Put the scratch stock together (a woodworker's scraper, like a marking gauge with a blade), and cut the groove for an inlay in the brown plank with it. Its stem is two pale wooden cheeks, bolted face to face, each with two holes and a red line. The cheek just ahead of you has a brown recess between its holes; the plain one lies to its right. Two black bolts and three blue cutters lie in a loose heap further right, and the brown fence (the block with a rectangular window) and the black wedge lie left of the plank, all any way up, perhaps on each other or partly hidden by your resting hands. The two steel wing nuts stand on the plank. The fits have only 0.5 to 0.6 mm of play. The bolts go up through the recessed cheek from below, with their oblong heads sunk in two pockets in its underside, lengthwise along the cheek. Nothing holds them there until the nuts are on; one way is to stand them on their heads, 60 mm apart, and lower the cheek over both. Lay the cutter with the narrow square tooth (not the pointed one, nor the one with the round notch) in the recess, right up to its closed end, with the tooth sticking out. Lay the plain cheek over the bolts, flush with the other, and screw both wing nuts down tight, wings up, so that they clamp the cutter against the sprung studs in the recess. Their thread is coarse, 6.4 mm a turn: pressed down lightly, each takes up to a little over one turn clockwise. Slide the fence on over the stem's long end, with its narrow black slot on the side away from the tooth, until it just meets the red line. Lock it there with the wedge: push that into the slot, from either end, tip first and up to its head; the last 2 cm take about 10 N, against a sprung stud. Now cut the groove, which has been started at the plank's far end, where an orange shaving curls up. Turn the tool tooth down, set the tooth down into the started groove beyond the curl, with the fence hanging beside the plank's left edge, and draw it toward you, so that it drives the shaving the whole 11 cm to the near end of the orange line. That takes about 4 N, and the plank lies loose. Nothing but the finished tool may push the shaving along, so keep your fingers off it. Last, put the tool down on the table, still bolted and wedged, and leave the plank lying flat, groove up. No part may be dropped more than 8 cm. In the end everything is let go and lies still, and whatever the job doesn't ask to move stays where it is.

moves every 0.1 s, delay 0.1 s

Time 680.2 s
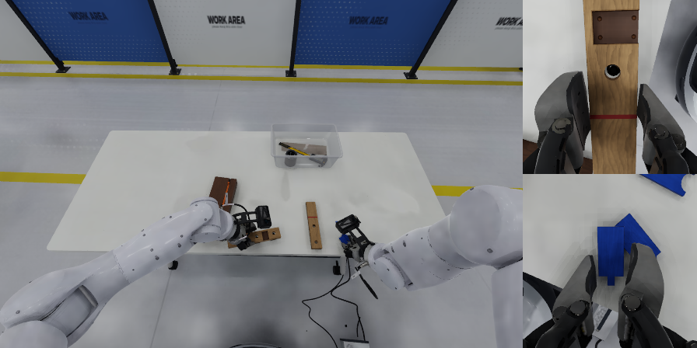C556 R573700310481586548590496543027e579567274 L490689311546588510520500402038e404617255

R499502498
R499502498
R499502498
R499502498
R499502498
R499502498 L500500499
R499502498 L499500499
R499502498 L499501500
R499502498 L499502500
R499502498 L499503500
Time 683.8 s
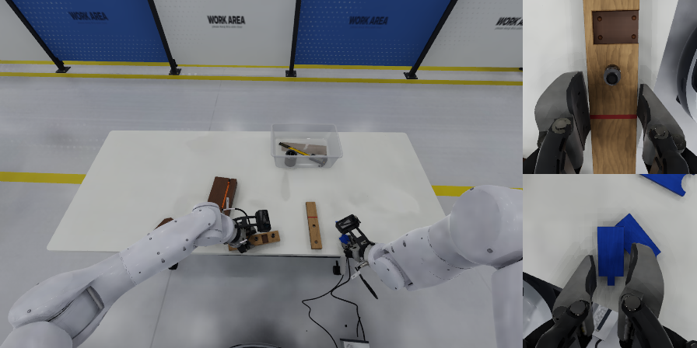C556 R573700310481586548590496543027e579567274 L490696311546588510520500402038e405619254

R499502498 L500506500
R499502498 L500505500
R499502498 L501504500
R499502498 L501504500
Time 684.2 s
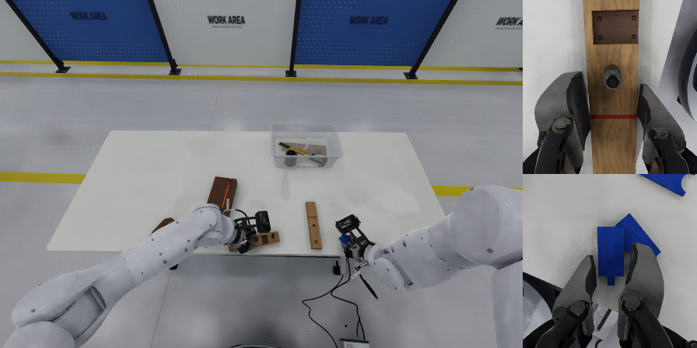C556 R573700310481586548590496543027e579567274 L490699311546588510520500402038e406620254

R499502498 L501504500
R499502498 L500502500
R499502498
R499502498
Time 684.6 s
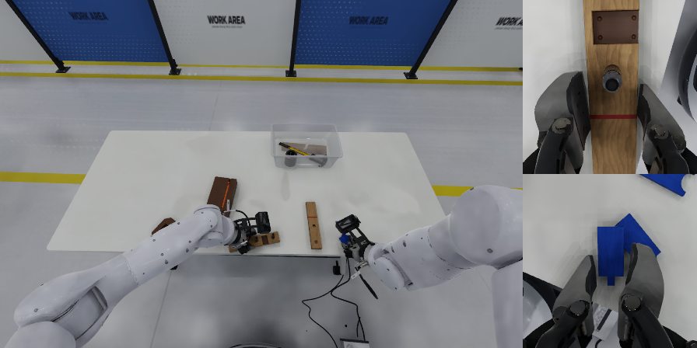C556 R573700310481586548590496543027e579567274 L490700311546588510520500402038e407620254

R499502498
R499502498
R499502498
R499502498
R499502498
R499501498
R499500498
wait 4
R500500500500500500495
R500500500500500500495
R500500500500500500494
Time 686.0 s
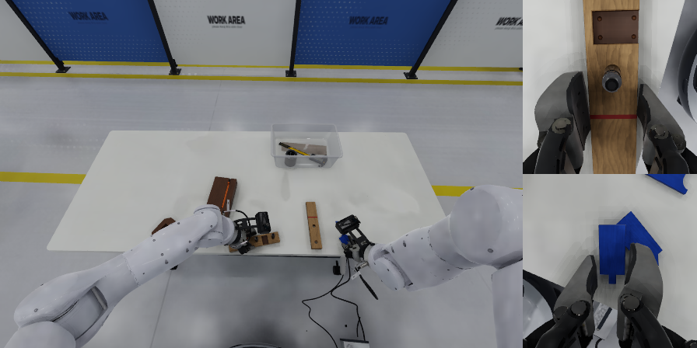C556 R573700309481586547590496543024e579567274 L490700311546588509520500402038e407620254

R500500500500500500494
R500500500500500500494
R500500500500500500494
R500500500500500500495
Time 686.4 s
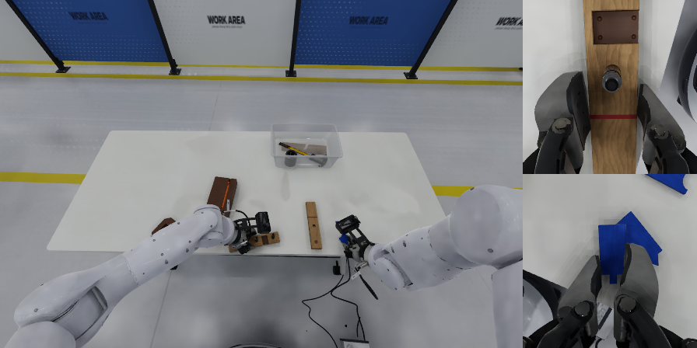C556 R573700309481586547590496543019e579567274 L490700311546588509520500402038e407620254

R500500500500500500495
R500500500500500500507
hold
hold
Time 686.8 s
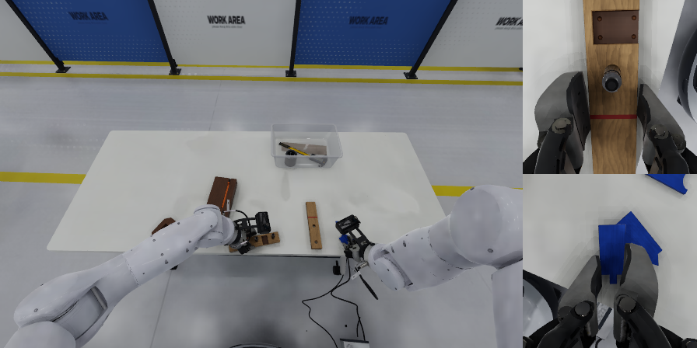C556 R573700309481586547590496543018e579567274 L490700311546588509520500402038e406620254

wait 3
L500500500500500500517
L500500500500500500517
L500500500500500500515
hold
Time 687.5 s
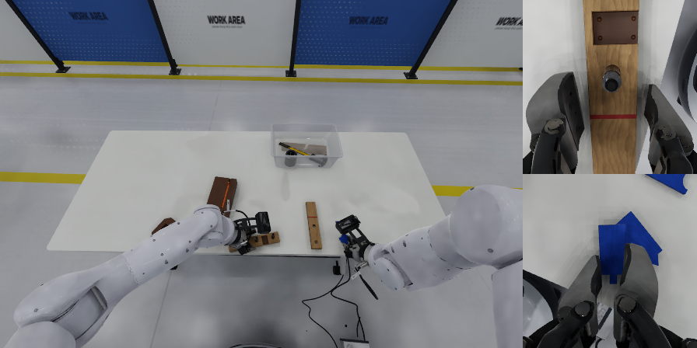C556 R573700309481586547590496543018e579567274 L490700311546588509520500402053e406620254

hold
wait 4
L500485500
L500469500
L496462504501502502500
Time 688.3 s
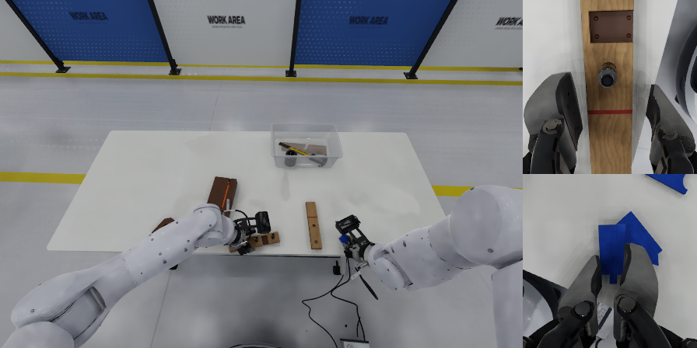C556 R573700309481586547590496543018e579567274 L490696310546588509520499402054e405619254

L491465504501504503500
L481478507502509506500
L473491509502513510500
L468498510502513512500
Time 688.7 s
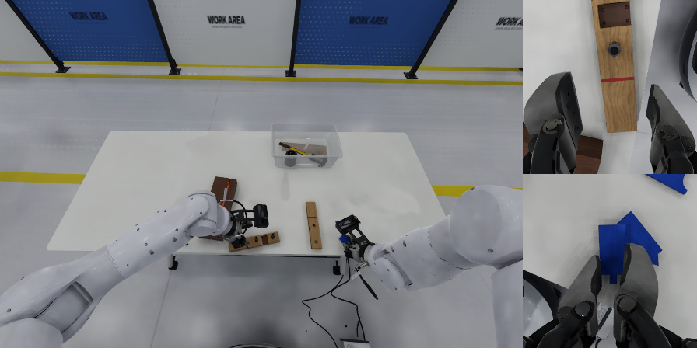C556 R573700309481586547590496543018e579567274 L485685312541591505509502400054e402613256

L468498510502513511500
L468497510502513511500
L467497511502513512500
L468498510502514512500
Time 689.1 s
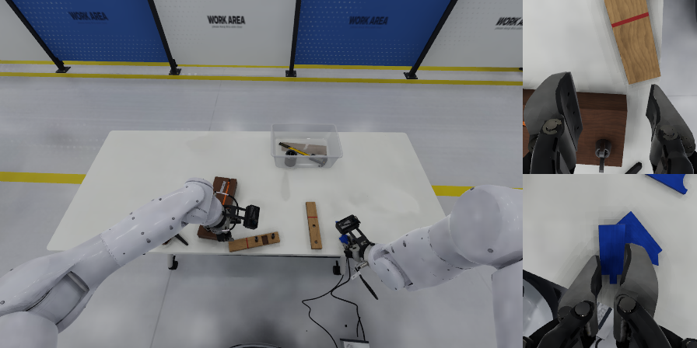C556 R573700309481586547590496543018e579567274 L473684315527596501489504401054e402608260

L468498510501514511500
L471498509501512510500e498459518
L471496510502510510500
L475496509502508509500
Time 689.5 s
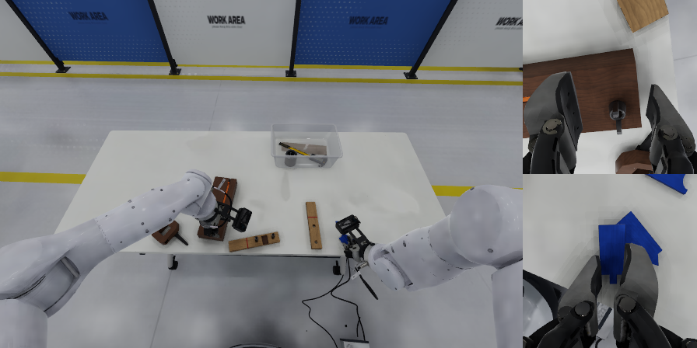C556 R573700309481586547590496543018e579567274 L462684318514599498470502405054e402598265

L485498506502505506500
L489499505501504504500
L491499502500505504500e505481507
L489498504501505505500
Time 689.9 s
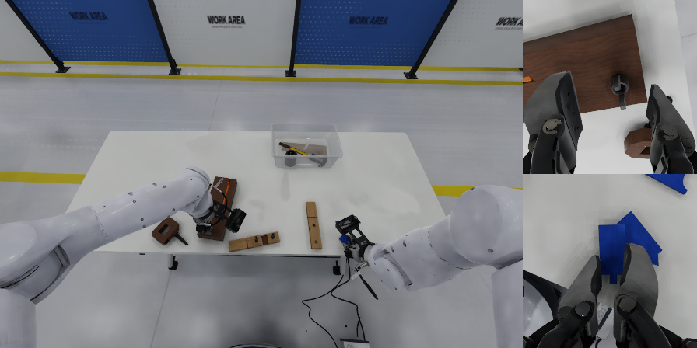C556 R573700309481586547590496543018e579567274 L455683320506600498462501408054e402588268

L491498505502504504500
L492500503501503503500
L493500502500504503500e505486505
L493499503500504503500e506485505
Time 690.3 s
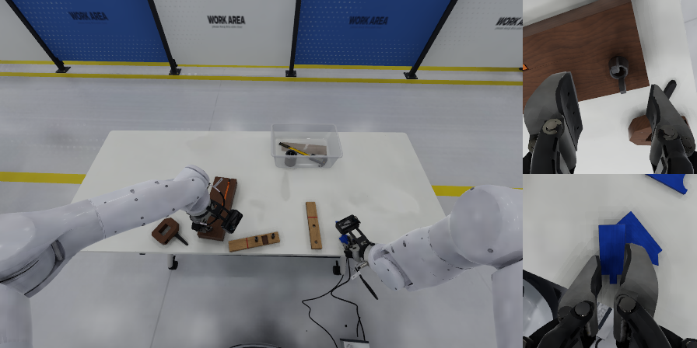C556 R573700309481586547590496543018e579567274 L452683321502600499458500409054e403584269

L494498504501503503500
L497500502
hold
hold
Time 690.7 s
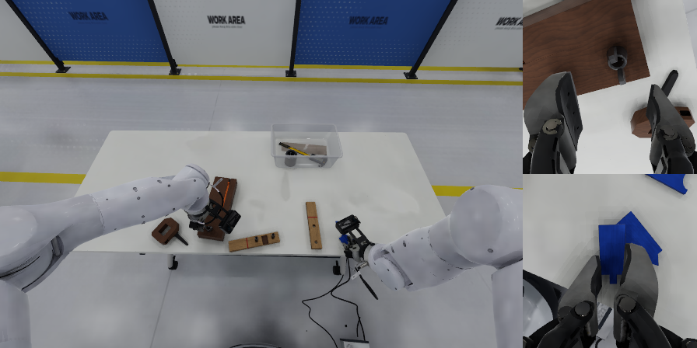C556 R573700309481586547590496543018e579567274 L450682322499600500455499411054e405581271

hold
L500505499500500500483
L500510497500500500483
L500513496500500500488
L500513496e508493505
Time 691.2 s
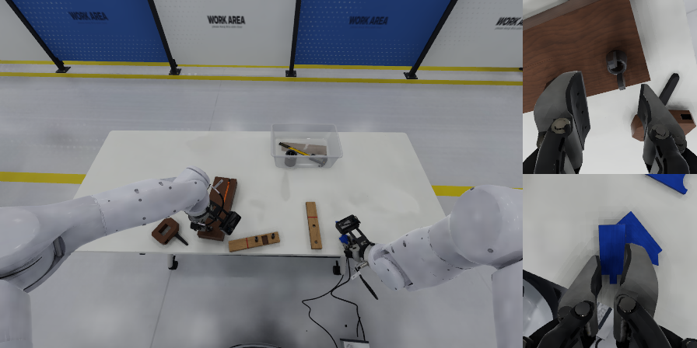C556 R573700309481586547590496543018e579567274 L451685321500600500455500411038e405581271

L500509498e510487507
L497505501
L499505502
L499507501
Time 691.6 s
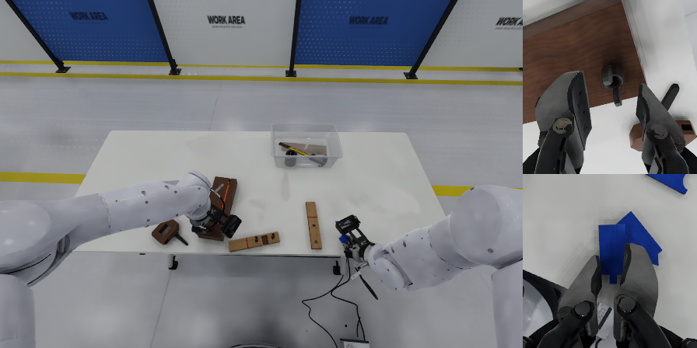C556 R573700309481586547590496543018e579567274 L451688320500600500455500411037e408579272

L499507500e510493505
L499507500e512490506
L498505502
L499503502
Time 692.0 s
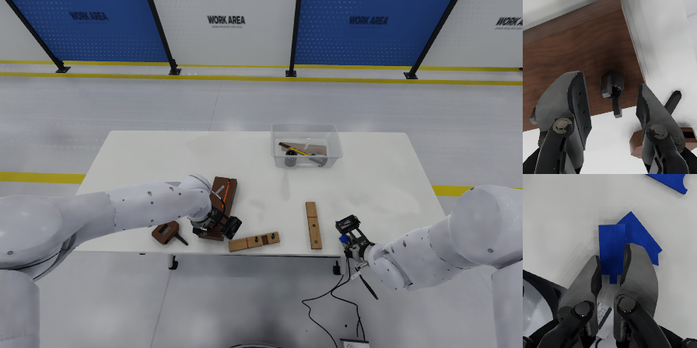C556 R573700309481586547590496543018e579567274 L450691320500600500455500411037e411578274

hold
hold
hold
L500501499500499500463
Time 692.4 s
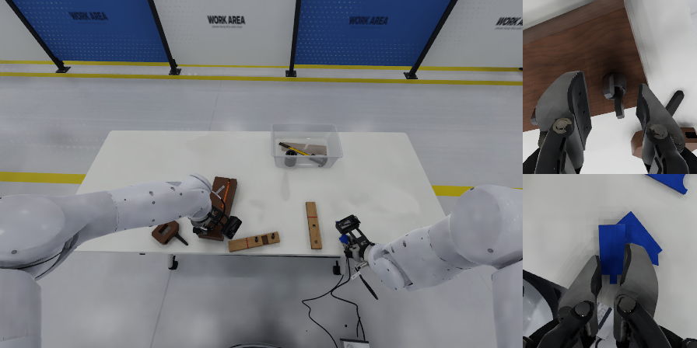C556 R573700309481586547590496543018e579567274 L451691320500600500455500411037e411578274

L500500500500499500463
L499500499500500500476
L499500500500500500484
L500500500500500500484
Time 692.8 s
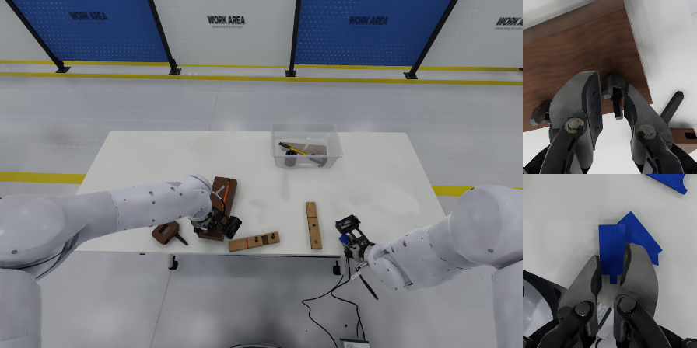C556 R573700309481586547590496543018e579566274 L451691320500600500455500411017e411578274

L500500500500500500484
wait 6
R499486500 L500491500
R499471500 L500482500
R486472501500501500500 L500478502
R472480500499502499500 L500479502e502478500
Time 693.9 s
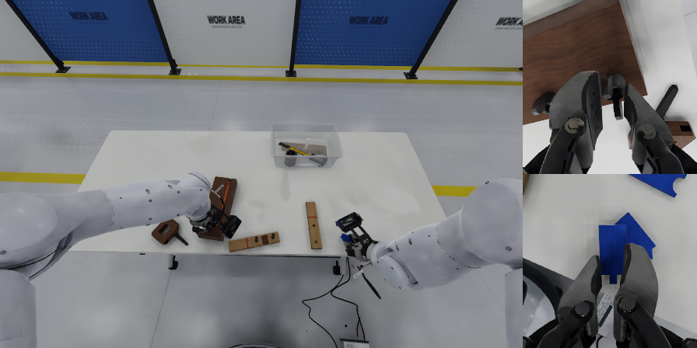C556 R572694309482586547590496543018e578561273 L450687320499600499455499411017e410575274

R470488499498501499500 L500484501e506479502
R469492501498502499500e494491498 L500491503501487501490
R466495501498503498500e494495499 L501497502500473500490
R458495501498503500500 L500499502500469500490
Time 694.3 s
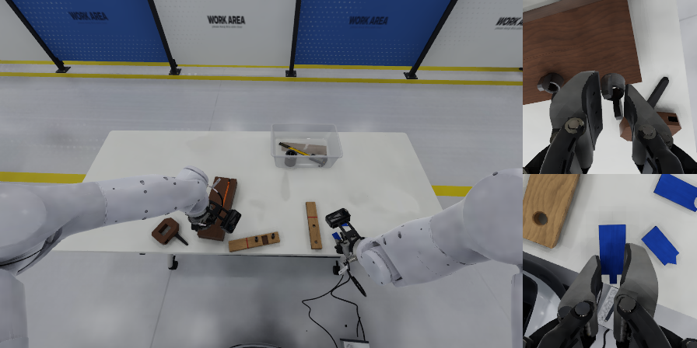C556 R561690309486588545592494539018e574555272 L451682320500600499468499405017e411570274

R472497500 L499499502501481501490
R473497500498501500500 L500499501501480501490
R469497500497503498500 L501499500500472500490
R458495502498502499500 L501499501500469500490
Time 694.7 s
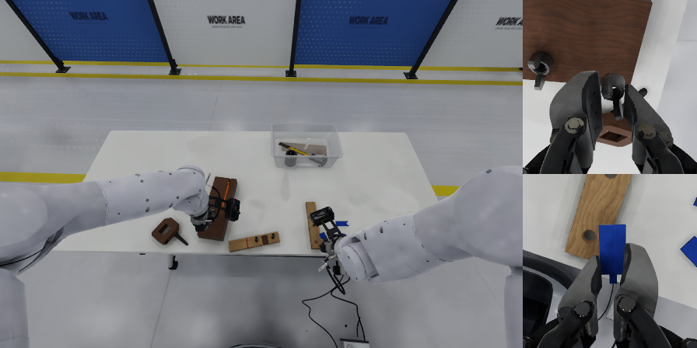C556 R548689309490590542594494535018e569554273 L450682320500600499511499401017e411570274

R473496502e494501501 L500500502500480500490
R474496501499502499500e496503501 L500500501500480500490
R469497500498504498500 L500499501501471500490
R457496501498502499500 L500499501501468500490e491511496
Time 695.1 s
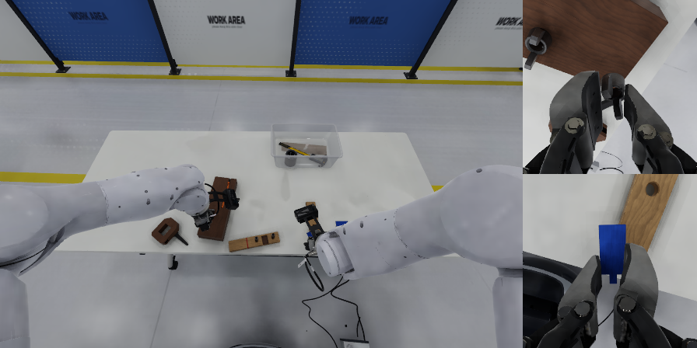C556 R538687309493591541595493531018e565555273 L450682320500600500541500409017e411571274

R473498501 L500500499500481500490e492510497
R474497501499502500500 L502501498499480499490
R470497500498504499500 L501500500500471500490
R458496501498502499500e486510502 L500499501500468500490
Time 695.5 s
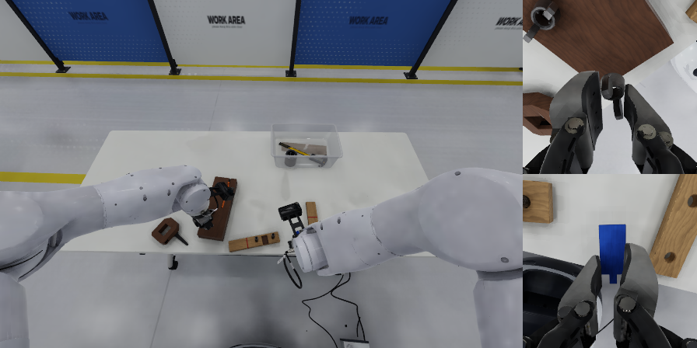C556 R527686309496592538596492528018e559556273 L451682320500600500571500430017e408574273

R473498501e494509502 L500500500500480499490
R472498501498502500500 L500500500500480499490
R469498500497504498500 L500500500500472500490
R459495501498503499500 L501499501500468500490e492514495
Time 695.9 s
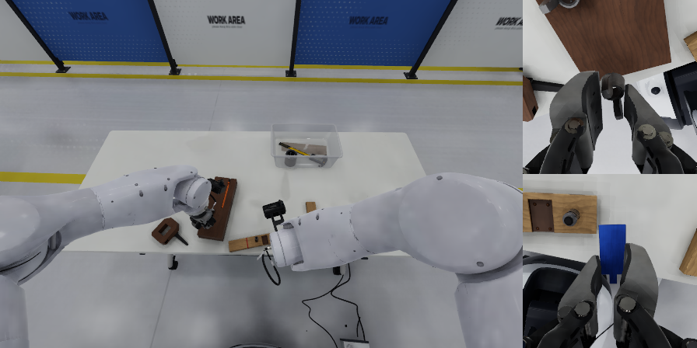C556 R515685309500594535597491524018e554559274 L450682320500600500592500461017e407576272

R473497501e492510501 L501500501500480500490e493512496
R479505502499501500500e494517502 L501501499500472499490
R479515500498503499500 L501500499500456499490
R483520500 L501500499500450499490
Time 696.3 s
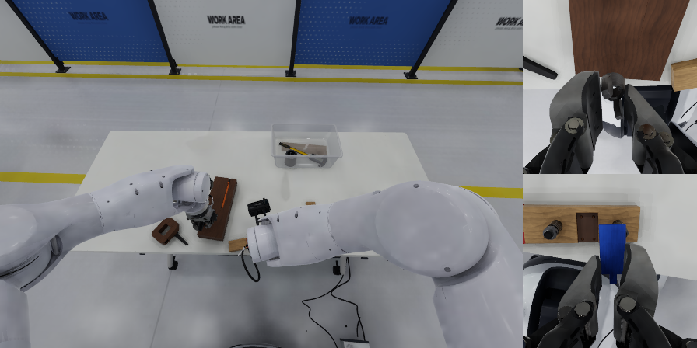C556 R504686310503594533597490522018e549564274 L450682321499600500600501505017e404580271

R493523500 L501500499500451499490
R501515501 L487498495499466499490
R500505500e505508502 L466493496500472503490e492462497
Re507504502 L457491497501478504490e485471491
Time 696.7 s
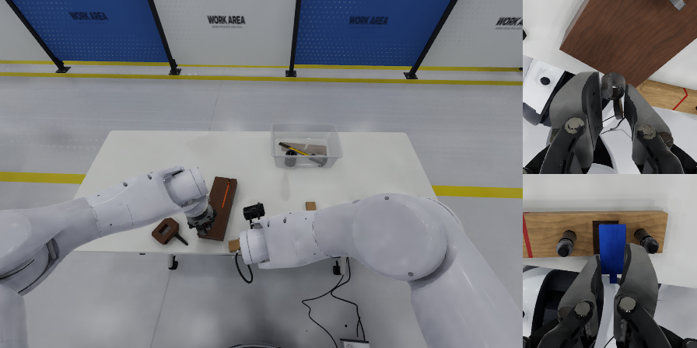C556 R502693309503595532597489521018e545571274 L450682319503600499584498555017e402581269

L457491495501483503490
L465492493501486500490
L470493494500488500490
L482496496500492500490e494488494
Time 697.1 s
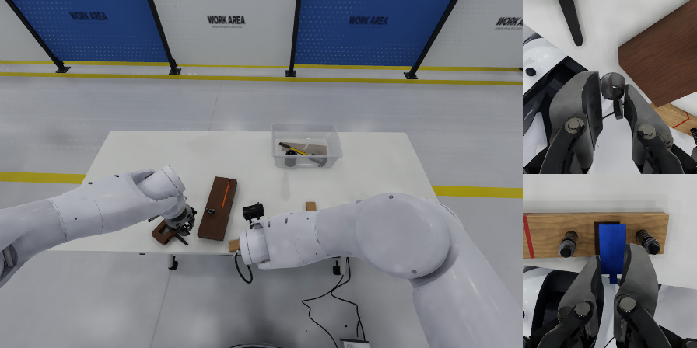C556 R501693309503595532597490521018e546571275 L435680317500600500568500573017e395574264

L486496498500494500490
L485496498500494501490
L485496498501494501490
L488497497500495500490e498488497
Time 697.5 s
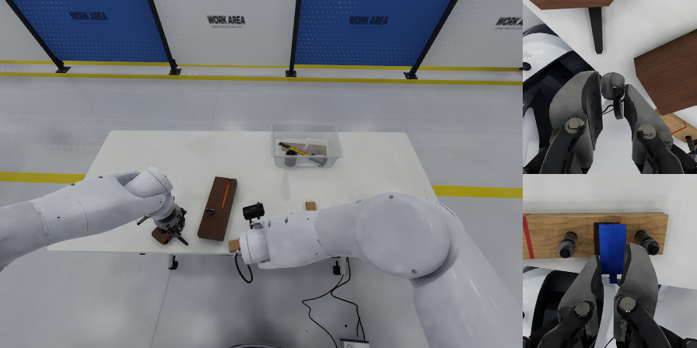C556 R501693310503595532597490521018e546572275 L428679315500600500560500580017e392570262

L491497498500496499490e502484500
L491496501501497501490
L493496500501497501490
L493497498500497500490
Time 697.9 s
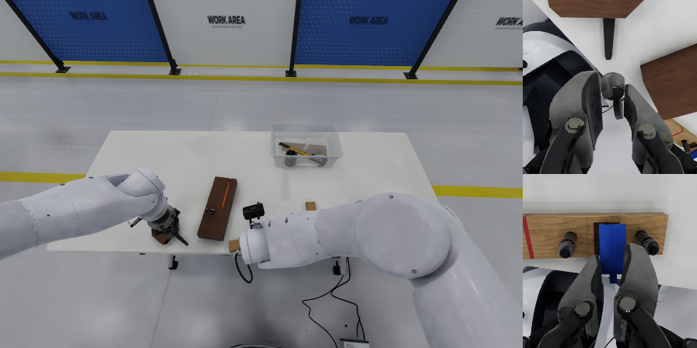C556 R501693310503595532597490521018e546572275 L424678315500600500555500583017e392567261

L492498498e504487502
L495498499500498500490e509483505
L497497502
L499498502
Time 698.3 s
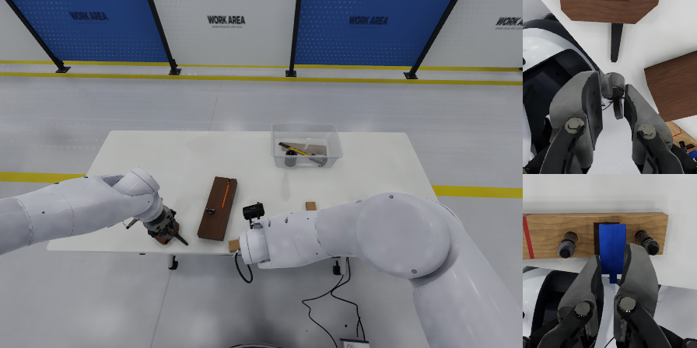C556 R501693310503595532597490521018e546572275 L422677314500600500553500585017e393564261

hold
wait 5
R499504498500501501500
R499507496
R499508496
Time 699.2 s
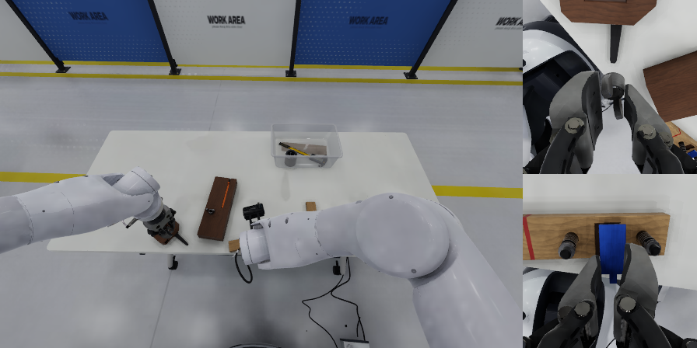C556 R501694309503595532597490520018e547573275 L422677314500600500553500585017e393563261

R500506499
R500505500
R499505500
R498504499
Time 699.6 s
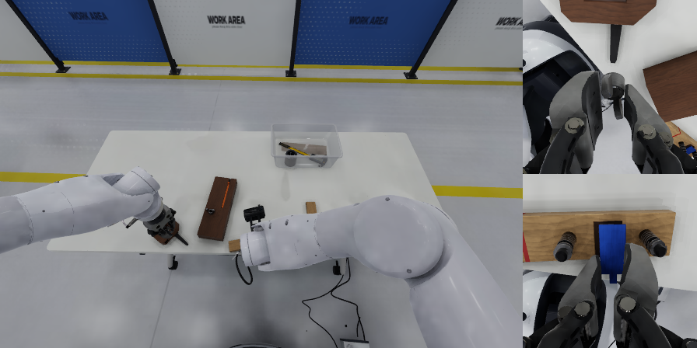C556 R501696309503595532598490520018e547574275 L422677314500600500553500585017e393563261

R499503500
hold
hold
R499500499
